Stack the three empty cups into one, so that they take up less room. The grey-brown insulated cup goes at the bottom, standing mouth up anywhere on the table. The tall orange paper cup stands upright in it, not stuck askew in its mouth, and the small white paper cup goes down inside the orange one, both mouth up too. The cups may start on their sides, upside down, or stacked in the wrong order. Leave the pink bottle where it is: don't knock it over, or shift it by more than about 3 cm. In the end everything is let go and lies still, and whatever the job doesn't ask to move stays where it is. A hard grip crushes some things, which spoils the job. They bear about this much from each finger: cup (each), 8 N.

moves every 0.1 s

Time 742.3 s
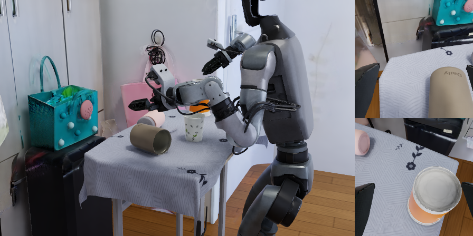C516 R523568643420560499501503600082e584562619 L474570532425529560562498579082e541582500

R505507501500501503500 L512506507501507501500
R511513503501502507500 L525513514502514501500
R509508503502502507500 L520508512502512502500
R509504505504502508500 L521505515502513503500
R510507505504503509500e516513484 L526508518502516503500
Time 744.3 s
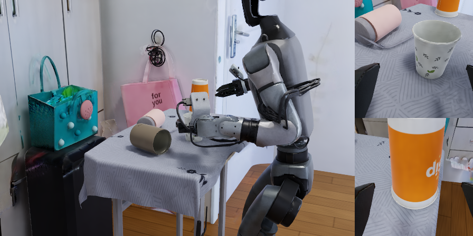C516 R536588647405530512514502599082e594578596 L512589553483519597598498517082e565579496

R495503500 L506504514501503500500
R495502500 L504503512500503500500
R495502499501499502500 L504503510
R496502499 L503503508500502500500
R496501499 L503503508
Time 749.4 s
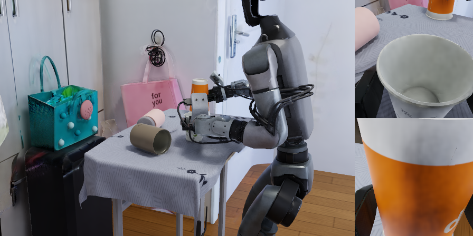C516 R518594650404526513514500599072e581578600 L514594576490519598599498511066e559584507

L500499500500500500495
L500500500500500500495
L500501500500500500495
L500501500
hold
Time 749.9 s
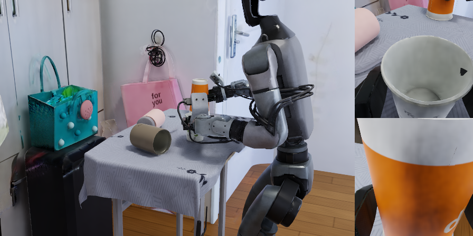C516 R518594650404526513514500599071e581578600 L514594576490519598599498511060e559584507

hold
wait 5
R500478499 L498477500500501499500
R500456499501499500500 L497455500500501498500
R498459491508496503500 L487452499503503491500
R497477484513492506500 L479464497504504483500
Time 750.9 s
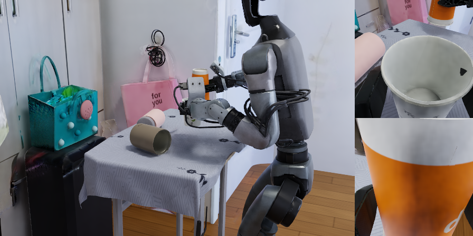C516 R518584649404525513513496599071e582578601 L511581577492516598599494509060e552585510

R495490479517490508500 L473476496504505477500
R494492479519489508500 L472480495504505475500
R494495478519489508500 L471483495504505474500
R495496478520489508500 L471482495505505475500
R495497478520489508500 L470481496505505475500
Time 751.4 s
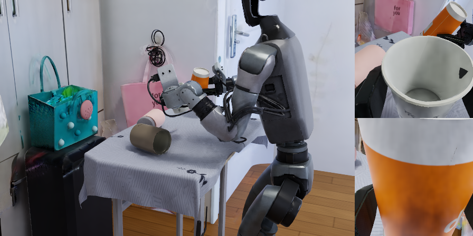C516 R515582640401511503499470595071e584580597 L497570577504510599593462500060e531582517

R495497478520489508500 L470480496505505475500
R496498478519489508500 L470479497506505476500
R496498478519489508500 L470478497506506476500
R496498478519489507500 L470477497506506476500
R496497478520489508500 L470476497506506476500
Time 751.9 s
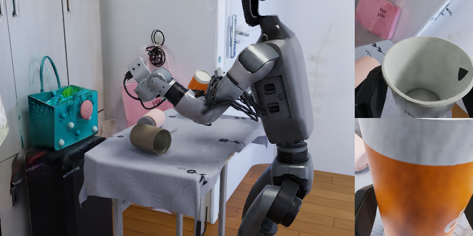C516 R514581631401502490490446584071e584580597 L485562576513502599577437491060e516572520

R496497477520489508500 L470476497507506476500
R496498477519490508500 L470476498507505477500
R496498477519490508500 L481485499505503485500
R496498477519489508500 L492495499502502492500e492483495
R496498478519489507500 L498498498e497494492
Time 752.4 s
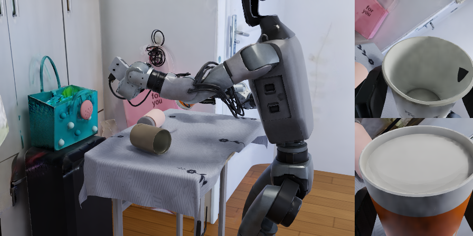C516 R511579621404496473487421560070e580578600 L474556575518493598556418484060e506557521

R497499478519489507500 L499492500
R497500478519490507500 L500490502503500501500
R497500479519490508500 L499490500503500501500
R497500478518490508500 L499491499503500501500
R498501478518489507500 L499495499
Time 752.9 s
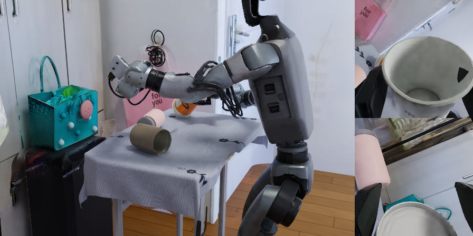C516 R509578613409494458490407536069e575577603 L474555575518491598556419482060e506556520

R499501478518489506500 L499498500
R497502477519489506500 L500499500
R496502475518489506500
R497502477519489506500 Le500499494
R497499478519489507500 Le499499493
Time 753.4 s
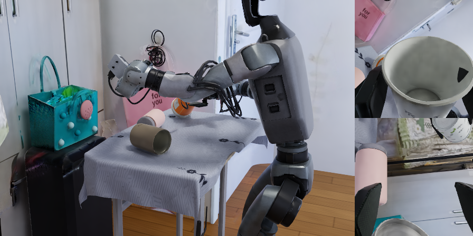C516 R508578602418500442497400504069e576575606 L474553575519490598556419481060e505556519

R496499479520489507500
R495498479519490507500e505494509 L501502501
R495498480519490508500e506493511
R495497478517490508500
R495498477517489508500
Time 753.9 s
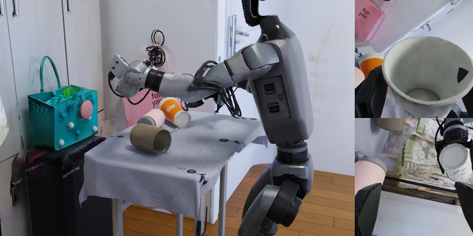C516 R507578593428511431509403476069e577573609 L474554575519490598556419481060e505556519

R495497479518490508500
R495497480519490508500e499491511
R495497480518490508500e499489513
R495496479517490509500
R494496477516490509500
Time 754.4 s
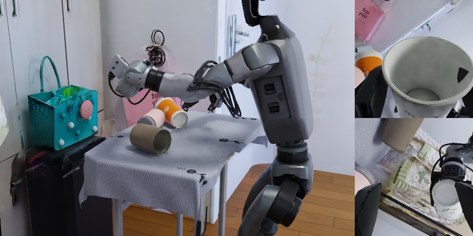C516 R506578584438523425523414454069e575570613 L474554575519490598556419481060e505556518

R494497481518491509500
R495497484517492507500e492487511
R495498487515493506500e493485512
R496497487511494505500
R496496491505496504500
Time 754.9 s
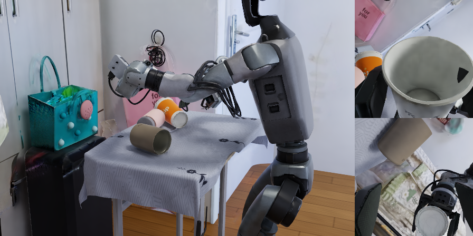C516 R505579576446536424539431439069e572565616 L474554575519490598556419481060e505556518

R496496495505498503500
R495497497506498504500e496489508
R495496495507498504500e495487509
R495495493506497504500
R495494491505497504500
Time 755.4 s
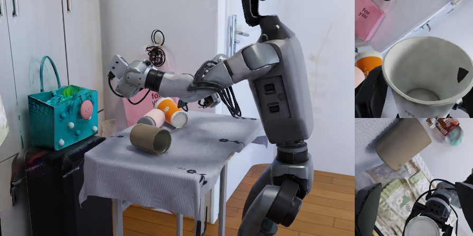C516 R504579573449542425546439435069e570562618 L474554575519490598556419481060e505556518

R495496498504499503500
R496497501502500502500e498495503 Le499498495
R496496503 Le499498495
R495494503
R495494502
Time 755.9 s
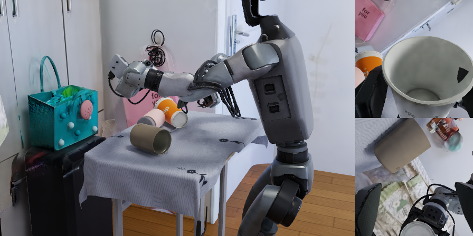C516 R504579572450544425548442434069e569561619 L474554575519490598556419481060e505555517

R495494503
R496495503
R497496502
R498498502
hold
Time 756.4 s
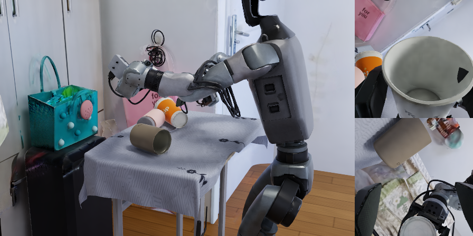C516 R503578572449542425547442434069e569561619 L474554575519490598556419481060e505555517

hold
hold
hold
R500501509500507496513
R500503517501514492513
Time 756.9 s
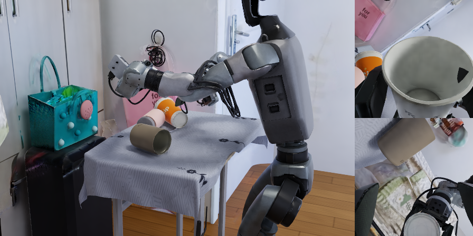C516 R502578575445544429542441431077e569561619 L474554575519490598556419481060e505555517

R501504521501518489507
R502503521500518489500
R502503522500518489500
R502504522500519488500
R502504521500519488500
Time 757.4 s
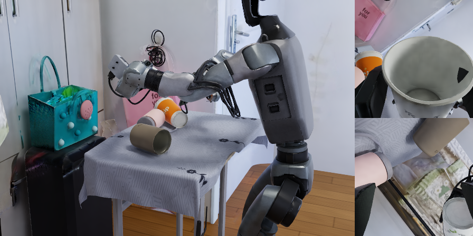C516 R502580585436556448511438422081e573561620 L474554575519490598556419481060e505555517

R502504522499519489500
R502504523499519489500
R502504522500519489500
R501505522500519488500
R502505522499519488500
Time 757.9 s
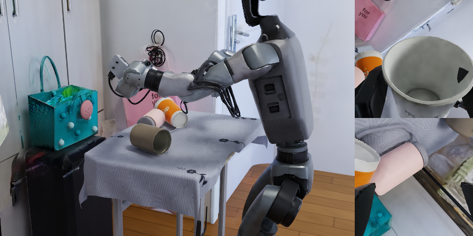C516 R502581596433567468477440423081e575560621 L474554575519490598556419481060e505555517

R503507523499519488500
R502506523500519488500
R502506523500519488500
R502506523500519488500
R502507524500520487500
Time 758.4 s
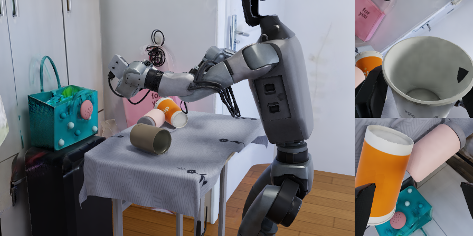C516 R503582606439578487446447434081e574558622 L474554575519490598556419481060e505555517

R502507524501520487500
R503507523500520488500
R503507522500519488500
R502505515500513492500e496490504
R499509509500507495500e497490504
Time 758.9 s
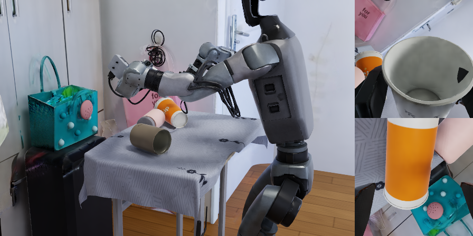C516 R503584615450586503424457450081e571557622 L474554575519490598556419481060e505555517

R499513505500504496500
R496514502500503497500
R496511504501503498500
R497509505501502498500
R497508505501502498500
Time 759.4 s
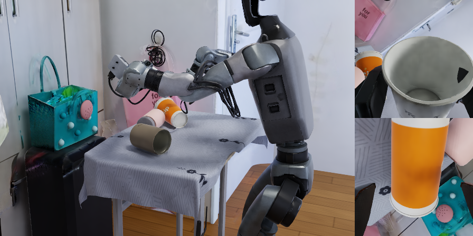C516 R502588617453588504421460455081e569556622 L474554575519490598556419481060e505555517

R497508504
R497508503502501499500e497496501
R498505503e499495502
R499503501
R500503499
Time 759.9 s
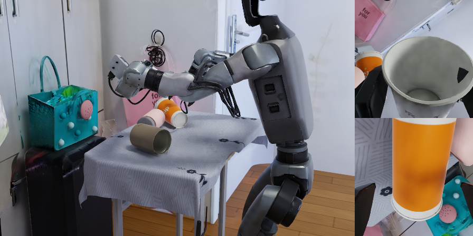C516 R501590618454589506419461455081e568555622 L474554575519490598556419481060e505555517

R500501500
hold
hold
R490509503501500494500
R482516505502501489500
R487517506503501488500
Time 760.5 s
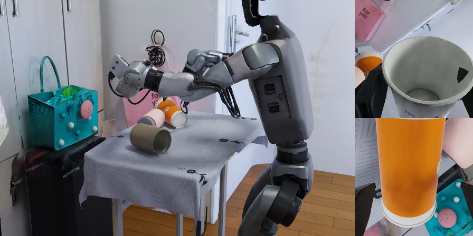C516 R495592617459591506418466455081e562554620 L474554575519490598556419481060e505555517

R496522508503501491500
R497521507502500495500
R494518504501500497500
R494514504
R497509503
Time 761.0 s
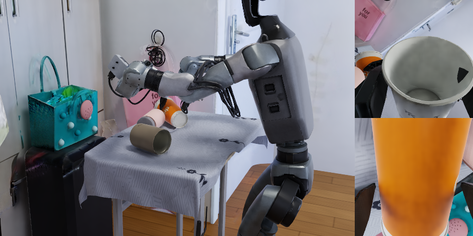C516 R493600619465593508415472456081e556554617 L474554575519490598556419481060e505555517

R498508502
R497507501
R497508500
R497508501
R497508501
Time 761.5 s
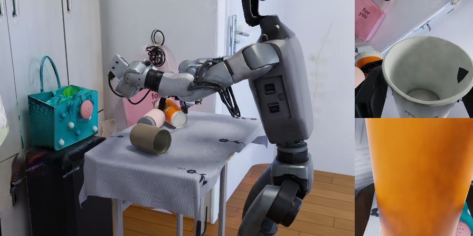C516 R492603620465594508415472456081e555554616 L474554575519490598556419481060e505555517

R498505501
R499503501
hold
hold
hold
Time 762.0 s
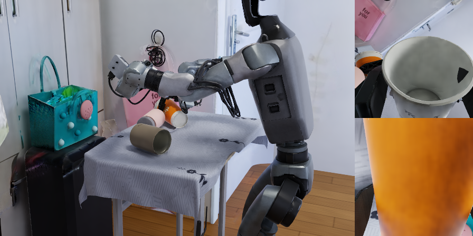C516 R492604620466594508415472456081e554554616 L474554575519490598556419481060e505555517

hold
hold
hold
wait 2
R500500500500500500495
R500500500500500500495
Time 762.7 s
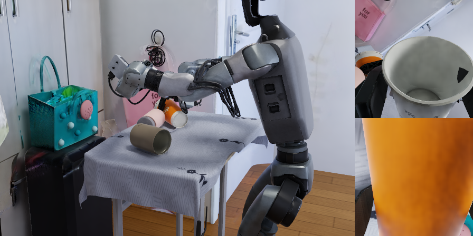C516 R492604620466594508415473455080e554554616 L474554575519490598556419481060e505555517

R500500499500500500495
R500500500500500500495
R500500500500500500495
R500500500500500500495
hold
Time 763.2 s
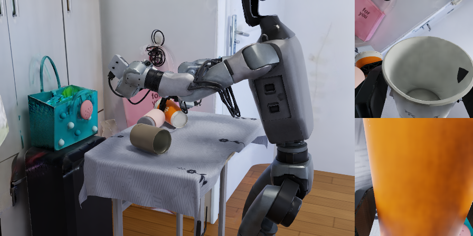C516 R492604620466594508415473455072e554554616 L474554575519490598556419481060e505555517

hold
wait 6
R504478502
R508457503
R508455493499494503500
R506466482499488506500
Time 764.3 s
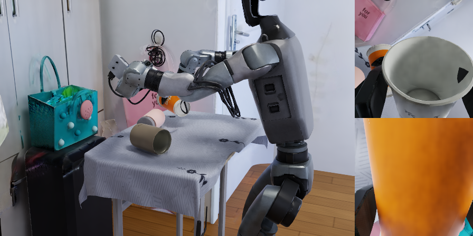C516 R494594622465593510416474453072e557551619 L474554575519490598556419481060e505555517

R506481476499483508500
R506489474500481509500
R505493472500480510500
R505493473500480510500
R505493475500480510500
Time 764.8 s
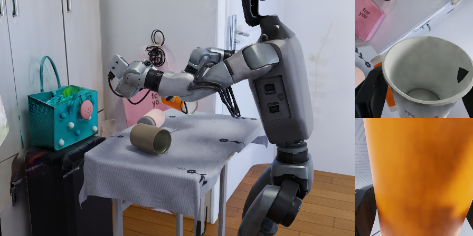C516 R497588609452587496438463431071e564552622 L474554575519490598556419481060e505555517

R506493475500480510500
R506493475501480510500
R506493475501481510500
R506494475501481510500
R507494476501481510500
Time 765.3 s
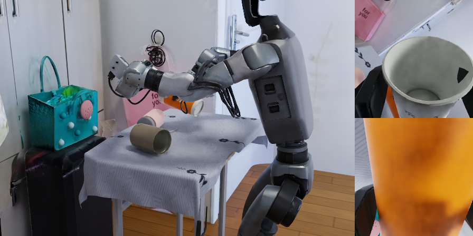C516 R499586598442579481468457416071e568553623 L474554575519490598556419481060e505555517

R507494476501480509500
R507494476501480509500
R508495477501481509500
R508496477501481509500
R508496477501481509500
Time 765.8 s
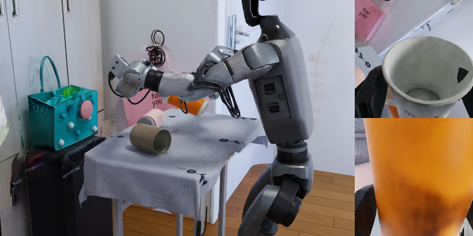C516 R502583587440571464502456410071e569553623 L474554575519490598556419481060e505555517

R507496477501481509500
R507496478501482509500
R506497481501485508500
R506498484500488506500
R504499491500493503500
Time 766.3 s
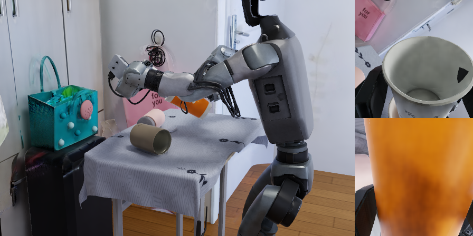C516 R504581578442565451527459413071e569554623 L474554575519490598556419481060e505555517

R499496490500492503500
R494491486500490504500
R494493490500492503500
R498500497
R500503501
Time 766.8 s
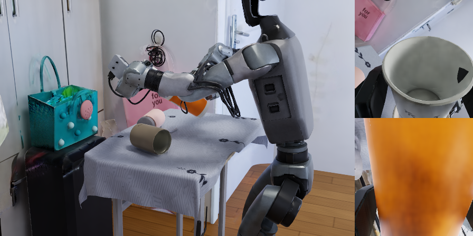C516 R502578574445562444540461417071e565553622 L474554575519490598556419481060e505555517

hold
hold
hold
hold
L512508503500499502500
L523514506
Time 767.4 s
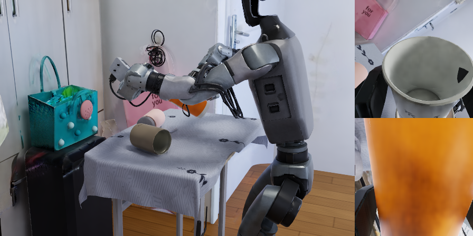C516 R502578574445562444539461417071e565553622 L476558576518492598556419484060e507558516

L526508506502500504500
L521501505503500504500
L517503503502500503500
L516505503
L513503502
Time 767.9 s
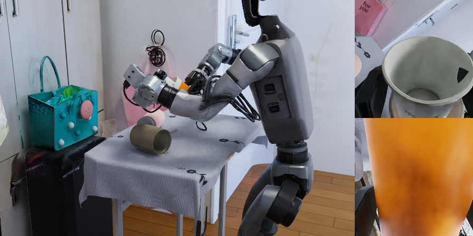C516 R502578574445562444539460417071e565553622 L485562578518491598558421482060e513569515

L510502502
L508502501
L507503501
L508503501
L508503501
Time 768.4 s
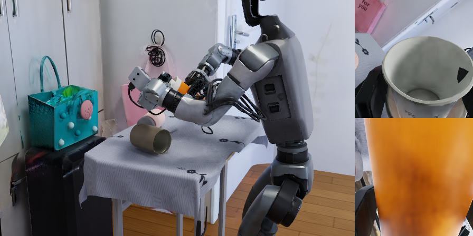C516 R502578574445562444539460417071e565553622 L489564578518491598559421482060e516572515

L508503501
L505502501
L503500501
hold
Le500500496
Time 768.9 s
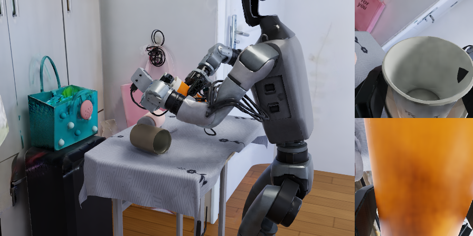C516 R502578574445562444539460417071e565553622 L490564578518491598559421482060e517573515

Le500500496
hold
hold
hold
hold
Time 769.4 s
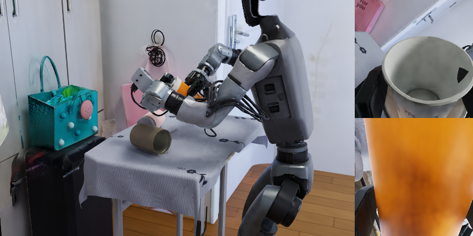C516 R502578574445562444539460417071e565553622 L490564578518490598559421481060e517573514

hold
hold
L500500499500500500522
L500500499500500500522
L500500500500500500512
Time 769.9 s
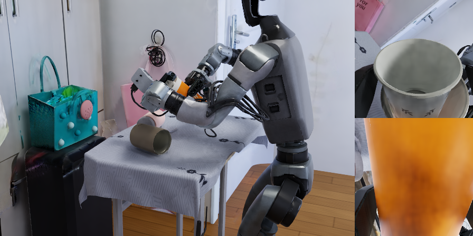C516 R502578574445562444539460417071e565553622 L490564578518490598559421481080e517573514

hold
hold
hold
hold
hold
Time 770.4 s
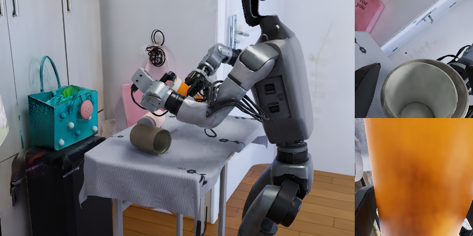C516 R502578574445562444539460417071e565553622 L490564578518490598559421481080e517573513

hold
hold
R501499503499500503500 L494499486
R502497505498499506500 L488497473
R502495507498498510500 L484497464
R500494505499498508500 L490499476
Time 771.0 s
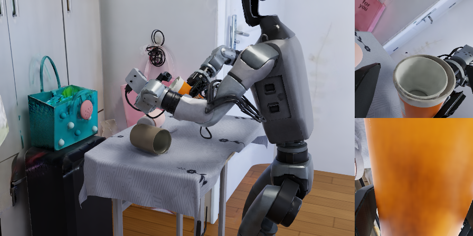C516 R504579576442557442542460419071e570554623 L486563569518491598559421482080e516570508

R500494507499498510500 L494504478495497502500
R501493508498497512500 L496507475491495505500
R502493512498497515500 L498510473486491509500
R502491511497496516500 L502511478485490511500
R502490511497496516500 L505511481485490512500
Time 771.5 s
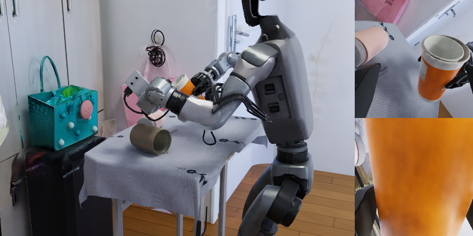C516 R505577580436544437551463422071e578555623 L486569560508509599567425501080e519570500

R502490512498497516500e517492504 L504511481484490512500
R502491513498497516500e515490504 L503511481483489512500
R503493511497496516500 L503512480483489512500e516500480
R504494509496496515500 L504512479483489512500e517498479
R504494511497496515500 L504512481484490512500
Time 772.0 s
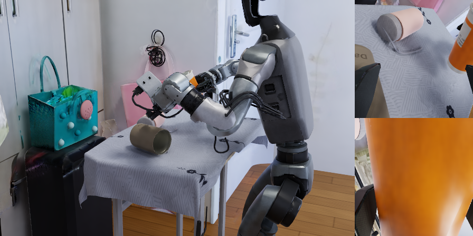C516 R506574585431526432562473426071e584554624 L489576551490535593576442530080e527571492

R505494511497496515500 L503509482484490513500
R505495511497496515500 L503512480483489512500
R505494511497497515500 L504513479483489511500e519498484
R505494512497497515500 L504515479482488511500e520495482
R506494512497496515500 L503512480483489512500
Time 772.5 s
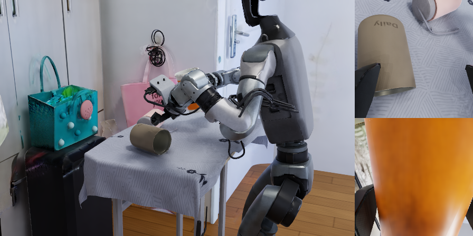C516 R508571590431506428570483431071e584554624 L491582543469555577577467554080e535571486

R506496513497496514500 L502510481484489513500
R506497513497497513500 L502512479483489512500
R506496512498498512500e492503499 L502513479484489511500e519495488
R504496510499499510500e492497502 L501510484488492508500e514491487
R504498507499499507500 L497508493493495505500
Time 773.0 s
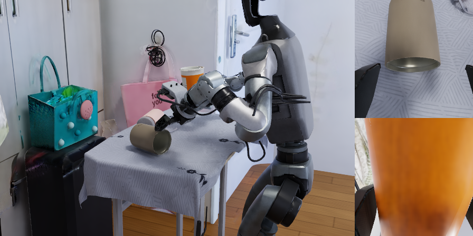C516 R510569594434492425575494435071e582556623 L493587536452564560573491568080e542570483

R503500505498499505500 L494507500496497503500
R502499504498499504500 L493510499496497502500
R501498504499499503500 L493511497496496502500
R501497504500499504500e494496502 L493511497496496502500e501497497
R501497504500499504500e493495502 L494509497496497502500e499496497
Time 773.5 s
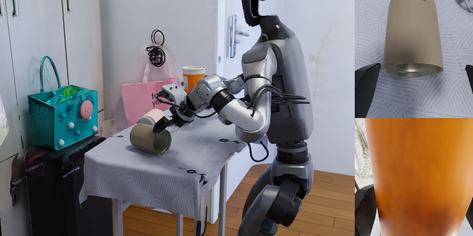C516 R511569596437485424577498436071e580558622 L491590539449564557572496569080e541571483

R502499504499500504500 L494510497496497501500
R502501503 L495508497497497501500
R501500502 L496505496498498501500
L498503495
L498503495
